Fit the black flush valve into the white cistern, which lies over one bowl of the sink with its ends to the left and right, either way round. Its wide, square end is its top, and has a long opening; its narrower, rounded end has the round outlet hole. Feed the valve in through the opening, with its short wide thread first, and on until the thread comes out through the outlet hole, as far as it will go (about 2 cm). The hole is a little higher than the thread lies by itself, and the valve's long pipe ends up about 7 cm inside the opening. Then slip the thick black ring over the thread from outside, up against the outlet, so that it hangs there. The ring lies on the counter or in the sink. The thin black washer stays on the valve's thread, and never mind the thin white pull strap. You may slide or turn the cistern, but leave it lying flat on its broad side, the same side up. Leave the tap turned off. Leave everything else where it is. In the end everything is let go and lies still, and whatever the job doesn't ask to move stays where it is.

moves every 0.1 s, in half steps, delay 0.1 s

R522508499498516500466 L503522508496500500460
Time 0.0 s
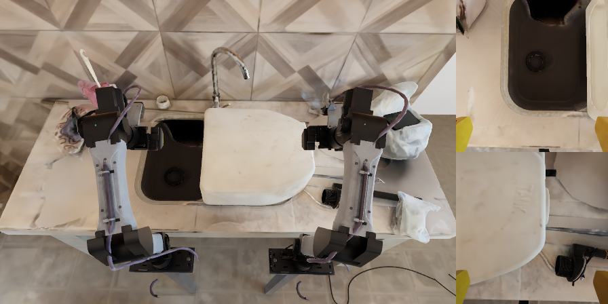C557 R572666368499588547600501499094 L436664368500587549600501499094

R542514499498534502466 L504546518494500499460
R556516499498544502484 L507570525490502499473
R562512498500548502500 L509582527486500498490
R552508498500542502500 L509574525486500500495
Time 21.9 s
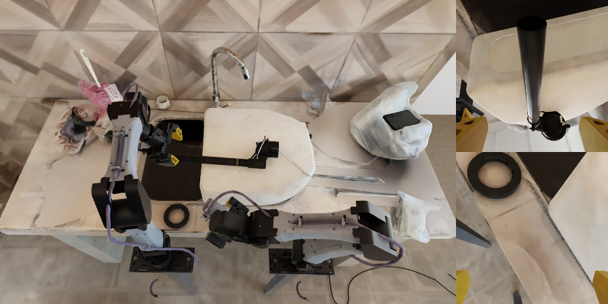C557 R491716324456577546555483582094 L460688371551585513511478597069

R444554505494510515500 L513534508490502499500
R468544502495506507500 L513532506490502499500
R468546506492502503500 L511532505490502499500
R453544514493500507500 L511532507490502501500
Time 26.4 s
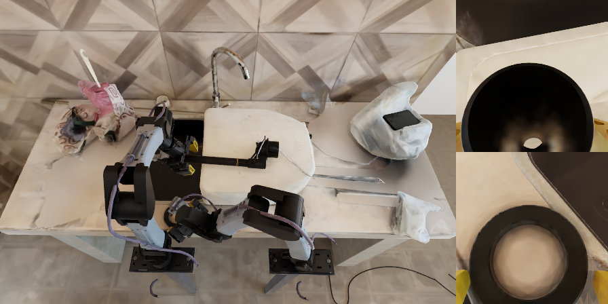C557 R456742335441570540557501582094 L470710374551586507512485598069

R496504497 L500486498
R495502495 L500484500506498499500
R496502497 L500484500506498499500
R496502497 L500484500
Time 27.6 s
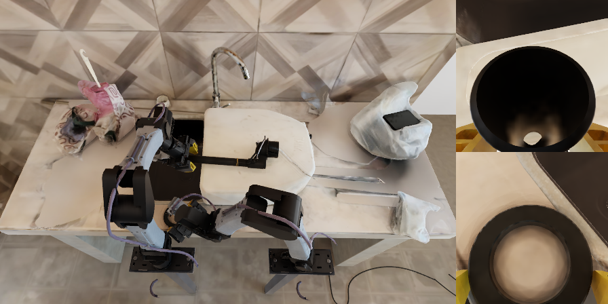C557 R455742334441571539556501583091 L471709374551586509511483598039

R500500500500500500481 L500500500500500500481
R500500500500500500481 L500500500500500500486
L500500500500500500486
L500500500500500500486
R506470497 L496488500
R511440495498500504490 L492476501
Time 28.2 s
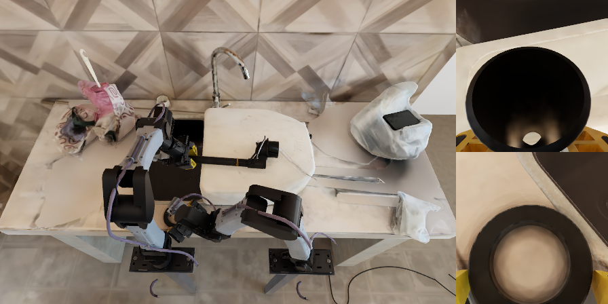C557 R455742334441571539556501583090 L471709374551586509511483598027

R517412494499502508490 L488464501
R509412495502502514490 L491464507506500499490
R516412496500504516490 L487460512510498497490
R530420494497504512490 L481456508509498495490
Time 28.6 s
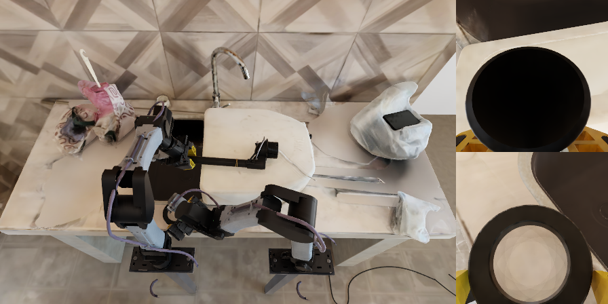C557 R456732334439570538555502583090 L470707373549587507511486598027

R537414491496504515490 L475450509509496495490
R534430494495504513490 L483452512511500493490
R541440493494506513490 L485452512513500490490
R551448492491506511490 L483454510513500490490
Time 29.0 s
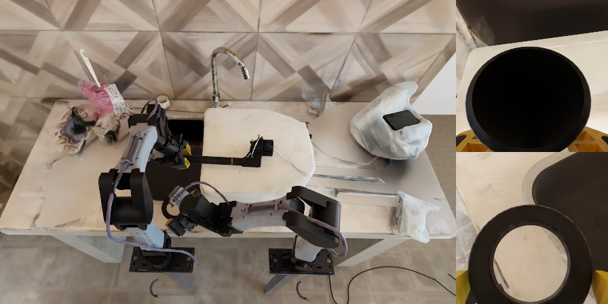C557 R459718333435565539555506583090 L465704372547588508508487599027

R557436491490506513490 L479452509513498490490
R545446492492506513490 L487454510513500488490
R549450492492506515490 L485456508513500488490
R561460489490506513490 L483458506513498488490
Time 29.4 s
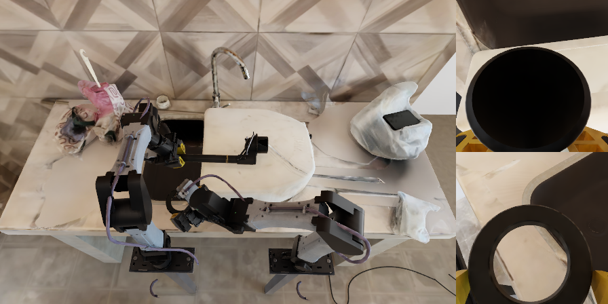C557 R465706333431560539557512581090 L461702372546588510505486599027

R571452489488508516490 L478456505515496488490
R555458491490506515490 L487456508515498488490
R558464493488506516490 L487458506513500488490
R568474492486506514490 L485462506512500486490
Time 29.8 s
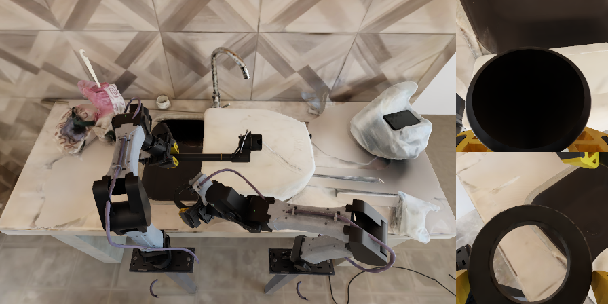C557 R473696333427555540558520579090 L456700370546588513501485599027

R577470491484508516490 L479462507514498486490
R559474489488506516490 L487462508514498486490
R560482493484506516490 L489460507514498486490
R570494496480508517490 L487460506514498486490
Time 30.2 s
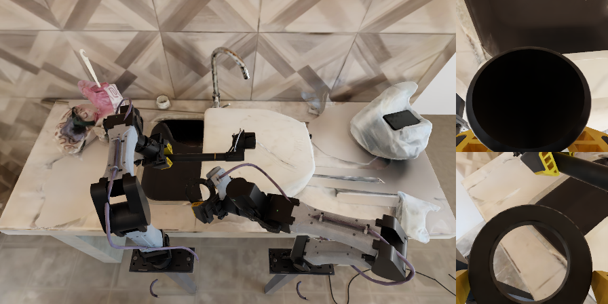C557 R483687334423549541559529576090 L451699369545588514498485599027

R582490498476510519490 L478462505514496486490
R557492491482506516490 L487464508514498486490
R554502499478508517490 L485464508516498486490
R561518509470512516490 L479464507516496486490
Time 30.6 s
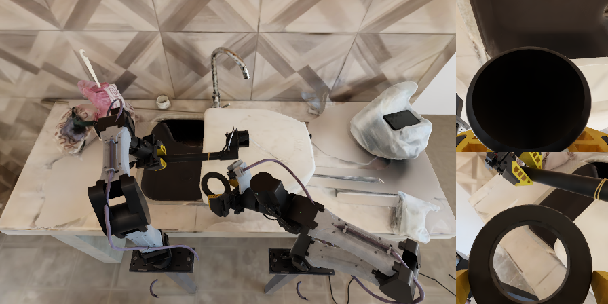C557 R494681336421544543560540569090 L446699368545588516494485599027

R560520511469512514490 L479464507516496486490
R554516514468512516490 L475468507516494486490
R553522522462514517490 L470468506516494486490
R538522515467510514490 L479470509514496486490
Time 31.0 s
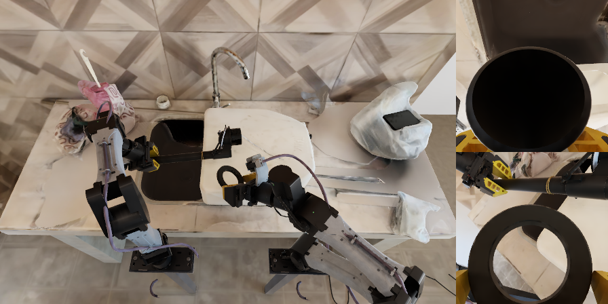C557 R506681342424543548564553555090 L440698366545587519489484598027

R536518518468510516490 L477474509515496488490
R541516525466512516490 L473476509514496486490
R537512524469512514490 L475478509514494486490
R535502524472510516490 L473482509514496486490
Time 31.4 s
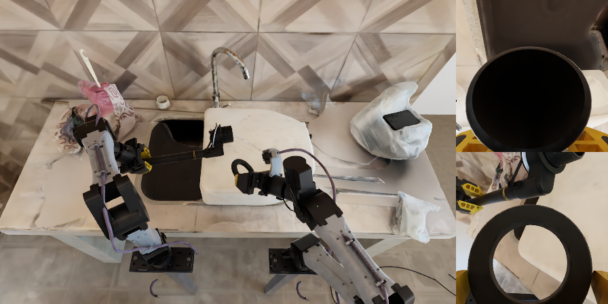C557 R515684350427546551567564537090 L434698365544587523484483597027

R540488529474512519490 L473488509512496486490
R540484529478512517490 L475490511512496486490
R543486525478512517490 L475492511510494487490
R550486526478512519490 L473494509510494487490
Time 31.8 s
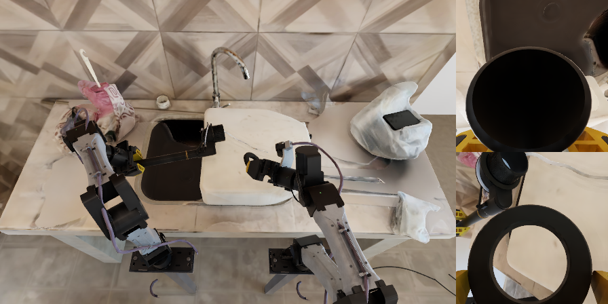C557 R524686357431550551566573518090 L428698363543586526480481596027

R552486528482512518490 L473496509510494485490
R553480524484512516490 L473500507510494485490
R557478521484512516490 L473500507510496487490
R561476523486512516490 L475502507510496487490
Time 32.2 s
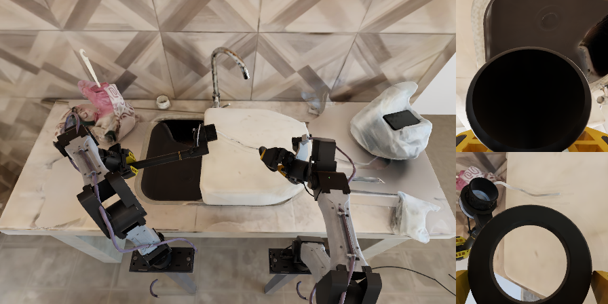C557 R536686363434553553561579497090 L422700362542586528476481595027

R563476523488512516490 L474504505510496487490
R565476522488512516490 L472506505510496487490
R563476523488510514490 L474508503511494489490
R563478525488510514490 L474512503511496489490
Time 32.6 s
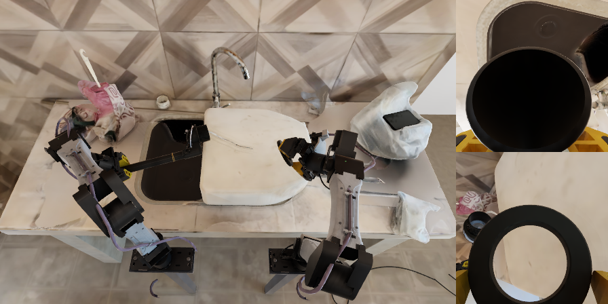C557 R549685368437556554554582479090 L417702360542586529472482594027

R566482526486512516490 L476516501509496489490
R559486525488512514490 L476520501506496487490
R560492527486512516490 L478526499507496489490
R560498529482512516490 L475528495507496491490
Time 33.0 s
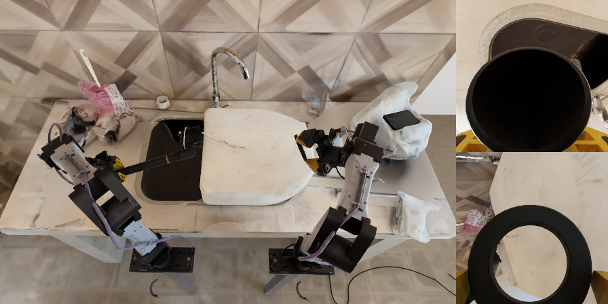C557 R562684373438558553544582463090 L412704358541586531469481593027

R554500530484510516490 L479526494505498491490
R552510530482510516490 L481528494505498491490
R554516532480512517490 L481534494503500494490
R550518530480510517490 L483532492503500492490
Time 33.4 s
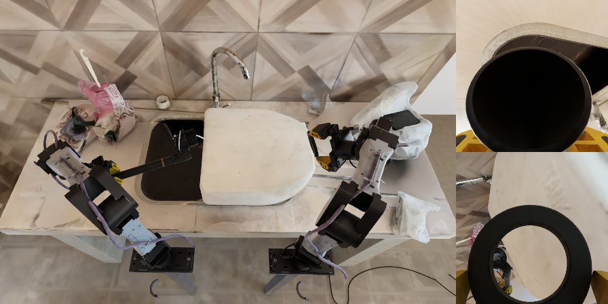C557 R573686379438560550534579449090 L408708356540586532467481593027

R548528528478512517490 L485536492503500494490
R550534528476512517490 L485538492503500494490
R548538526474514517490 L487536492501500494490
R548548526472514518490 L491538493501500494490
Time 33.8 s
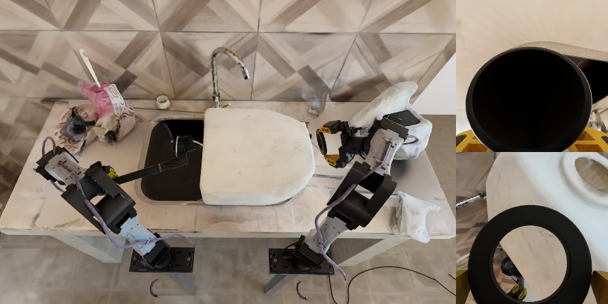C557 R583692385436561547525574438090 L405714354538587531467481593027

R543554525472514518490 L493540493
R543556523470514518490 L495542493501502494490
R537564520470514518490 L499542492501502494490
R532568518470514516490 L503542494501502494490
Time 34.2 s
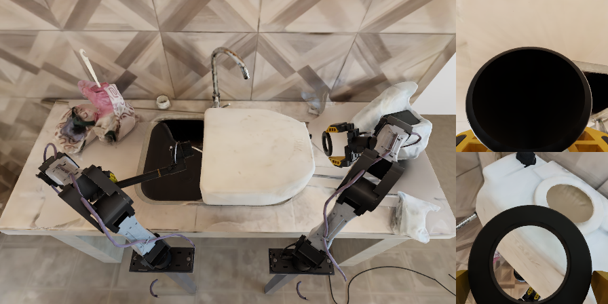C557 R591702390434562543514566426090 L403720352536588530468482593027

R528568517472514516490 L505538493501502494490
R520552512475512513490 L505530495501500492490
R509546507481510510490 L506528499503500492490
R502540504485508508490 L508526501503500492490
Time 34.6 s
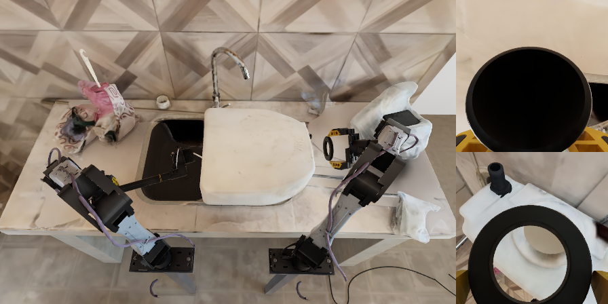C557 R596714392432563538506556417090 L403725351535589528469482593027

R498538502487506508490 L510524501503500490490
R494538501487506508490 L510520501503500490490
R492536499489504507490 L510518503503500490490
R488532497489504507490 L510516503503500492490
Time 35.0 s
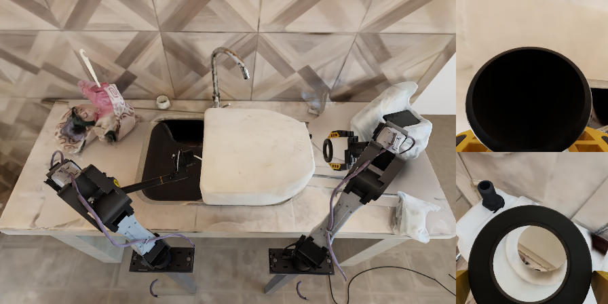C557 R597719394433564537503553415090 L403727350534590528469483594027

R485532494487504510490 L510516503505500489490
R483532492487502510490 L510514503505500489490
R481534490485502510490 L509512505505500489490
R481534492487502510490 L509514505505500489490
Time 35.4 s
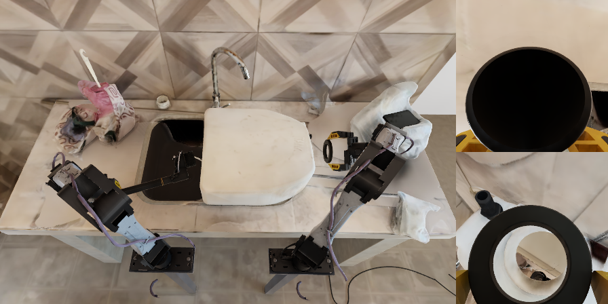C557 R598721394433564537501551414090 L403729350534590528469483594027

R481528490489502509490 L509512505505500489490
R480522488489502509490 L511510505505500489490
R480518488489500509490 L509508505505500489490
R480518488491500509490 L509506507505500491490
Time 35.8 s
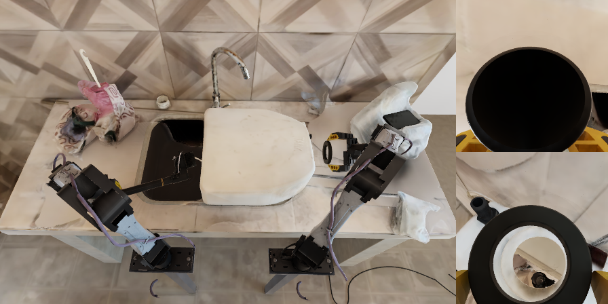C557 R598723394433564537500550413090 L404730350534590528469483594027

R483516490491500507490 L509506507505500491490
R481514490491500507490 L509506505505500489490
R485512492493500507490 L509504505505500491490
R487508494495500505490 L507500507505500493490
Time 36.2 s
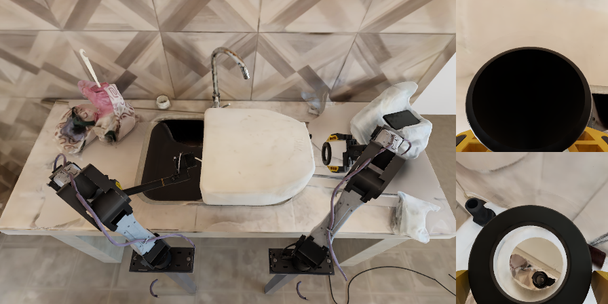C557 R598725394432564536499548412090 L404731350536589527469484594027

R492504497 L503496506505500495490
R494500501 L500498504
L498498504
L498498502
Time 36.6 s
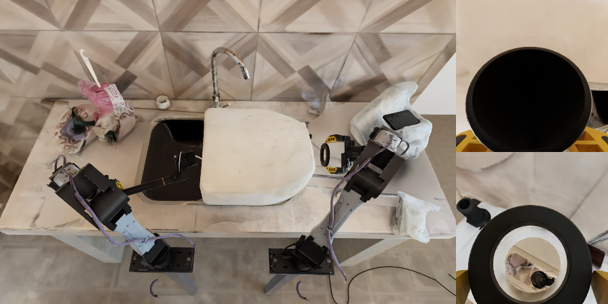C557 R596726393431564535498547412090 L405731351538588529469482593027

L496498502
L496498500
L496498500
L496498500
L496498502
L496498502
hold
L511498505
L523498509
L536498512
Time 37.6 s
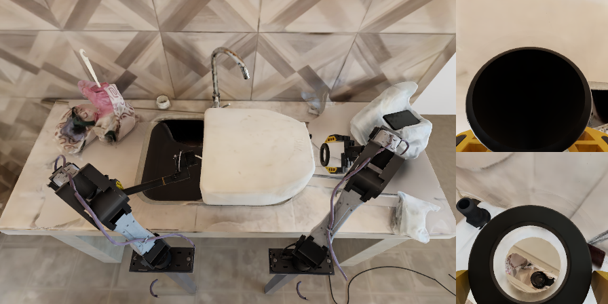C557 R596726393431564535498547411090 L405731351538588530469482593027

L550496512
L560492511
L563490508
L570492512
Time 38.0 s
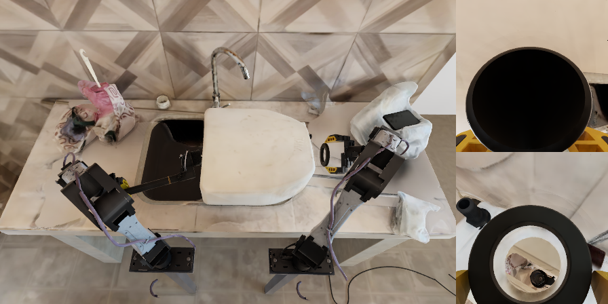C557 R596726393431564535498547411090 L410731353538588529471482594027

L570494516500498498490
L571494522498500498490
L571494522498500496490
L578494527498502496490
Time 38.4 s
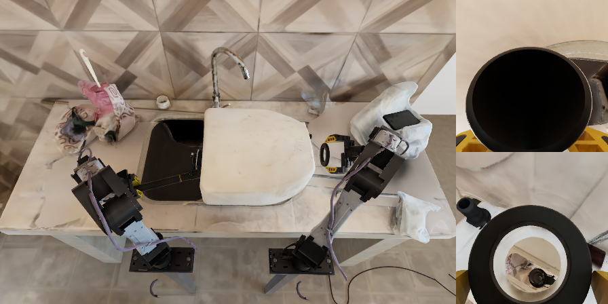C557 R596725393431563535498547412090 L420731356538588528474482595027

L582494530500504496490
L589496534500506496490
L588498532498504496490
L580498525498502496490
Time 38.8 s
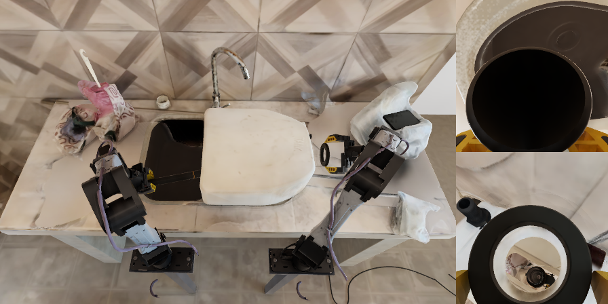C557 R596725393431563535498547412090 L432731363540588525481481596027

L577498523500500498490
L580500525500500502490
L571500518500500502490
L569502518501498506490
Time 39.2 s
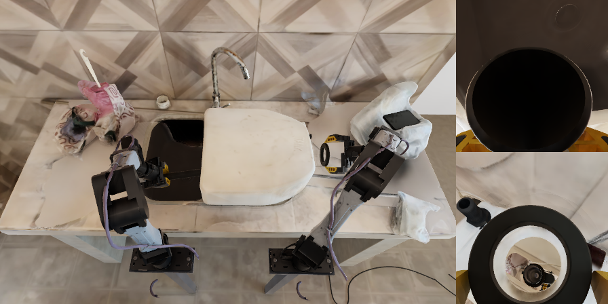C557 R596725393431563535498547412090 L445732369542588524487480597027

L567504520503498510490
L552502512501496508490
L552504510501496510490
L557508517503496512490
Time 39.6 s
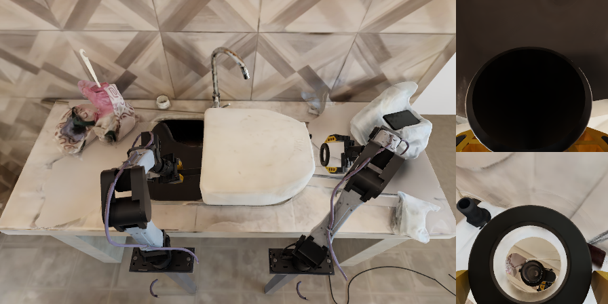C557 R596725393431563535498547412090 L456732373540588524491477597027

L546506513503498512490
L550510512501496510490
L553514522504496514490
L544512517503496512490
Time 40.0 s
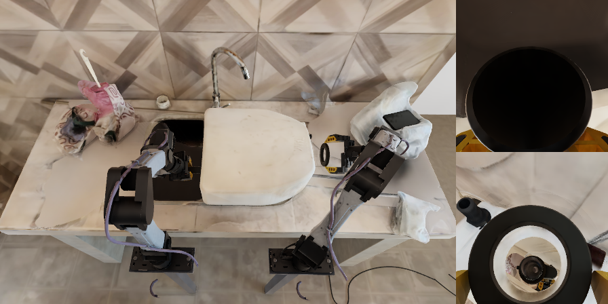C557 R596725393431563535498547412090 L465733377538589526496473596027

L519508510501494508490
L497498512503490508490
L495498513503492506490
L497496510503494506490
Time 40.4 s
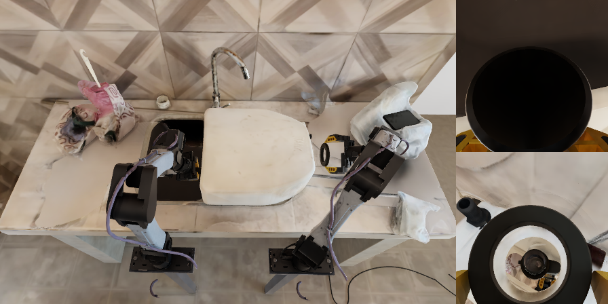C557 R596725393431563535498547412090 L470734377536590526497474596027

L497496510505494505524
L497496510505496505524
L495498507503496506515
L492502501501498506500
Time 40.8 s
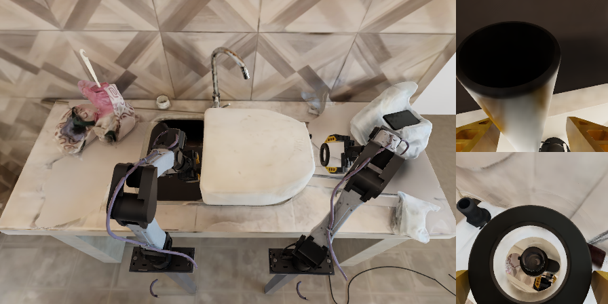C557 R596725393431563535498547412090 L470734378536589527495473596049

L494502499
L494502499
L475498495493500489500
L459496493485498476500
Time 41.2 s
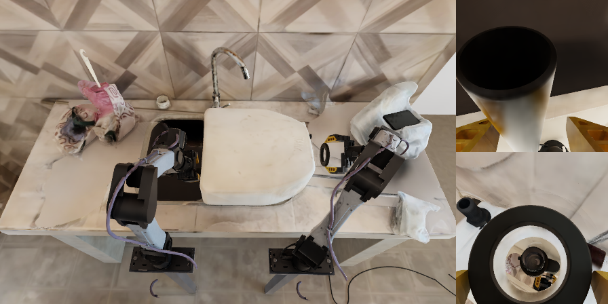C557 R596725393431563535498547412090 L470734378534590527494473596049

L463496494487500473500
L479498494488504465500
L487498490483508456500
L489496491480506448500
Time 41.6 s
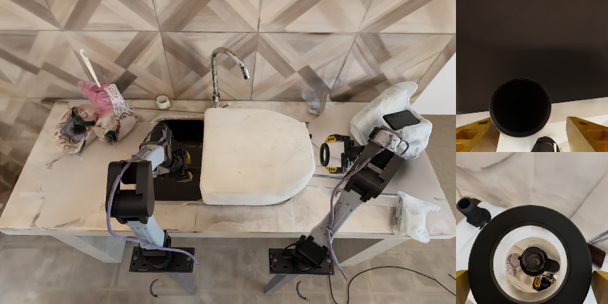C557 R596725393431563535498547412090 L462733378543588521487483598049

L496494497483506446500
L504490500485504443500
L504488502487502441500
L502488502487500441500
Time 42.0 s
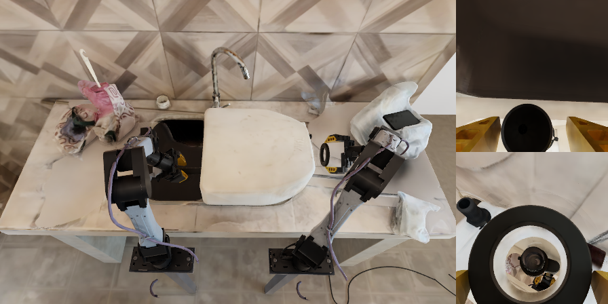C557 R596725393431563535498547412090 L459734377561578510484501599049

L500486502487498441500
L500486504489498443500
L499486508491496443500
L495488511493494444500
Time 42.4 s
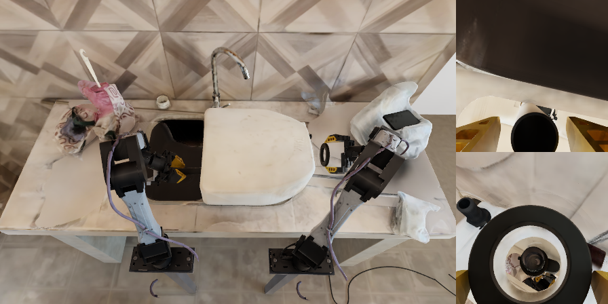C557 R596725393431563535498547412090 L458733375579561499485521597049

L491488511493492444500
L494490513503492459500
L496496517511492476500
L500494514512492486500
